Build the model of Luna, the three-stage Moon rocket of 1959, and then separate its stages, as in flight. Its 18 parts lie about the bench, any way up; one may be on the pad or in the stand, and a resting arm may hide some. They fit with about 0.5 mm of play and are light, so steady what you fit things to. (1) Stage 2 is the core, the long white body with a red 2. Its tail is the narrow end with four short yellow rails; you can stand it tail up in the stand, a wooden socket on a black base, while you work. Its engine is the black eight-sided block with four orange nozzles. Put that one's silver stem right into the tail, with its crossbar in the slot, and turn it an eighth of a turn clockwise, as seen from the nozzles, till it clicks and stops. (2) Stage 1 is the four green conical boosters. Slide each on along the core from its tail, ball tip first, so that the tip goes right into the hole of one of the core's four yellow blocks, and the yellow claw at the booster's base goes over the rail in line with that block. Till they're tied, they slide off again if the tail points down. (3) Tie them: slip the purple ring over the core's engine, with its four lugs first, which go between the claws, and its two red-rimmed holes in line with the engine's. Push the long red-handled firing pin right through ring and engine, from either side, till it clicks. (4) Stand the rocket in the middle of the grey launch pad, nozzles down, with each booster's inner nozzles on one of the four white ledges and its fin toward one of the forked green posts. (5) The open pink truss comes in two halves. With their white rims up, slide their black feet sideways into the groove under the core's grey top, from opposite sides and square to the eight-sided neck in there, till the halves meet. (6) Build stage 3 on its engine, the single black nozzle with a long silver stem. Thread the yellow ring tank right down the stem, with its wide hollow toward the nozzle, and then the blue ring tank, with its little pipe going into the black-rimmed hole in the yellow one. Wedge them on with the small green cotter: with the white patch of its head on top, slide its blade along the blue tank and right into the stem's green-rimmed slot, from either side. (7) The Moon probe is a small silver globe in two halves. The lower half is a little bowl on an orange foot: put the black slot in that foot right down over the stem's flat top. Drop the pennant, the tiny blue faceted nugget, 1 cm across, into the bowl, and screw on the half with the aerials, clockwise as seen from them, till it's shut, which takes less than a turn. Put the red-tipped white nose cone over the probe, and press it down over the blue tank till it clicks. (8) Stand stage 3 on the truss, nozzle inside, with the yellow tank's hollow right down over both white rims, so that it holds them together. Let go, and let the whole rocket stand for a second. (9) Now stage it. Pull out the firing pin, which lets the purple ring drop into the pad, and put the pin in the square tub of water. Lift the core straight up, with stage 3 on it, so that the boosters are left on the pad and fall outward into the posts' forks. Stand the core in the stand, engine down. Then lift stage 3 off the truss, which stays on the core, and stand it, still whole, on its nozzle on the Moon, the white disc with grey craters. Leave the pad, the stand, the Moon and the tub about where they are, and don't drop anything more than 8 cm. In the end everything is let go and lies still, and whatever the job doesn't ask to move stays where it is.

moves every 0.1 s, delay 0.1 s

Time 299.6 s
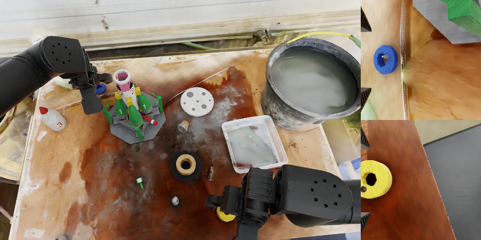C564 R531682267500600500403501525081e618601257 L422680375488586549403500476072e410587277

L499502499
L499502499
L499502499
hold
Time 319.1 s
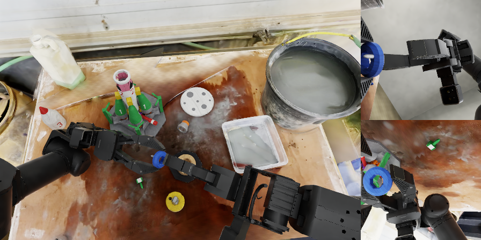C564 R492645292427552545443418503063e625595248 L487653296595492471477544413045e404624260

hold
R501500502
hold
hold
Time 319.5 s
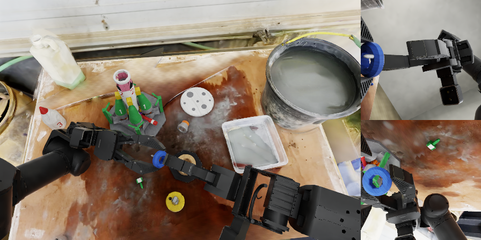C564 R492645292427552545443418502063e625595248 L487653296595492471477544413045e404624260

hold
hold
R494504505501499501500
R488507508
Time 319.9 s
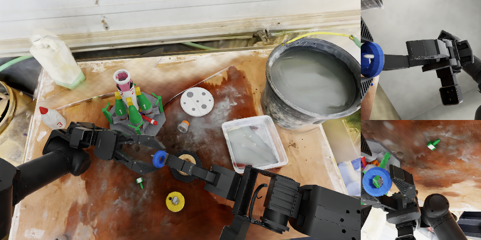C564 R492645293427552545443418502063e624596249 L487653296595492471477544413045e404624260

R486507507
R490504503501499500500
R493504503
R493505503
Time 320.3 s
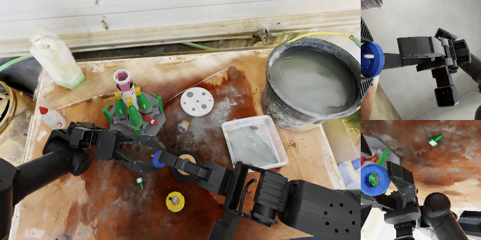C564 R488648296426551545444417500063e621599253 L487653296595492471477544413045e404624260

R493505503
R493504503
R494504503
R494504502
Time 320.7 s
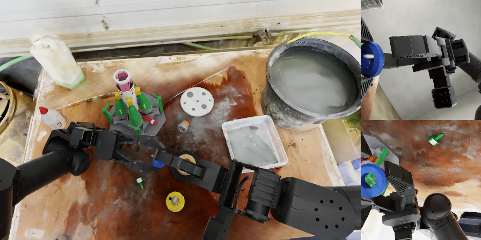C564 R486649297426551545444417500063e619600256 L487653296595492471477544413045e404624260

R495503502
R496503501
R497502500500500501460
R498501499500500501460
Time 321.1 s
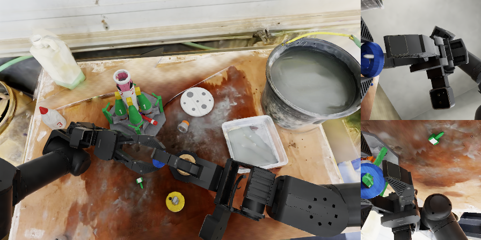C564 R484651298426550545444417500059e618602257 L487653296595492471477544413045e404624260

R499500499500500500460
R499500499500500500460
R499500499499500500460
R499500499499500500460
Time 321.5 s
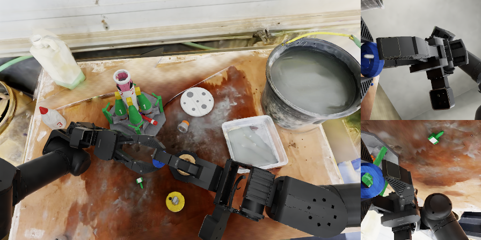C564 R484651298426550545444417500045e618602257 L487653296595492471477544413045e404624260

hold
hold
hold
hold
L500500500500500500514
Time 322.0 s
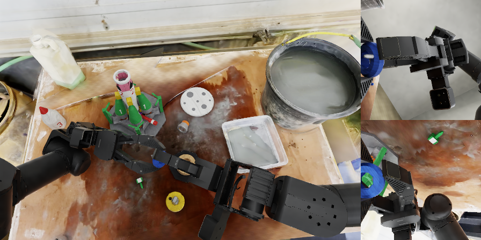C564 R484651298426550545444417501045e617602257 L487653296595492471477544413045e404624260

L500500500500500500512
L500500500500500500510
hold
hold
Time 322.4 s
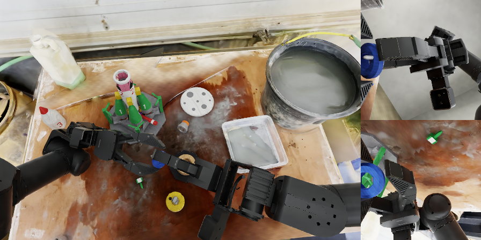C564 R484651298426551545444417501045e617602258 L487653296595492471477544413055e404624260

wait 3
L491501504
L483502506
L481503506
L488503504
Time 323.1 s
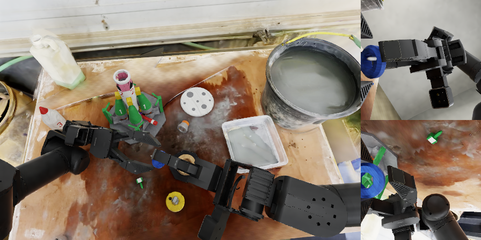C564 R484651298426551545444417501045e617602258 L483653297595492471477544413056e405625260

L490502504
L490502503
L490502503
L491502502
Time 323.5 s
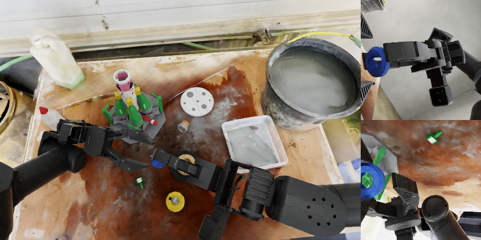C564 R484651298426551545444417501045e617602258 L479653298595492471477544413056e404625259

L492502502
L492502502
L492502502
L493502502e500506495
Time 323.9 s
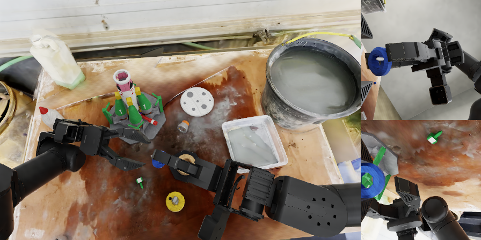C564 R484651298426551545444417501045e617602258 L476653299595492471477544413056e404626259

L495502501e500505496
L497501502
L498502500
L499501499
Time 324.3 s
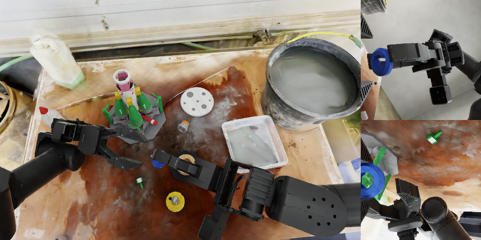C564 R484651298426551545444417501045e617602258 L475654300595492471478544413056e404627258

hold
L499501499
hold
hold
R499499501498500496490 L492501486501501502490
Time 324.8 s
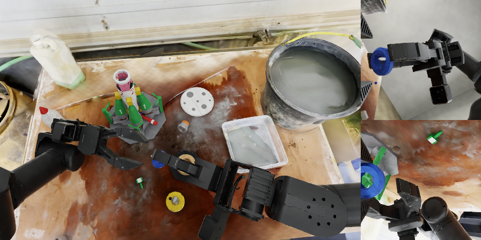C564 R484651298426551545444417501045e617602258 L475654300595492471477544413056e403626257

R499499501495500492490 L486501473502501505490
R495494502494500492490 L482499469502501506492
R496493502496500495490 L489497479501501503500
R497495500496500495490 L489500479502502506500
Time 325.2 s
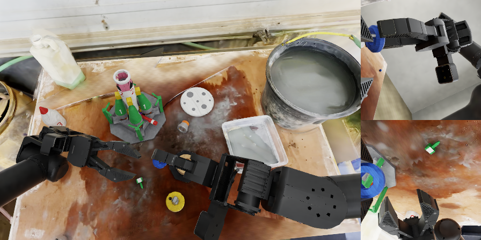C564 R484651298433561541435424507045e615601262 L470655290596499470474544414047e393621253

R500500497494501492490 L487503472504503510500
R499498497494501492490 L483502473505503510500
R501499494493501490490 L485503474505504512500
R503502492491501488490 L485506476506505515500
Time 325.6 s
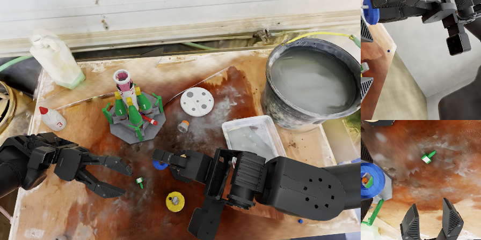C564 R485652297442573536426434515045e611599267 L464657278593515466463544418046e383612247

R503503490490502487490 L487506482508505516500
R504504492490503487490 L491507485508506516500
R504506490490503487490 L493507490508506516500
R506507489491503487490 L494508493509506516500
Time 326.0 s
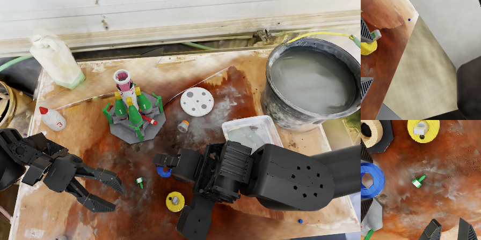C564 R488655292460588526415454527045e603598275 L459662270583541461446540426046e376602241

R507509487490503487490e477505516 L496508497509506515500
R508511487490503487490e476505514 L498507500509506515500
R507513486489504487490 L499509503509506515500
R508514485489504487490 L500509506509506515500
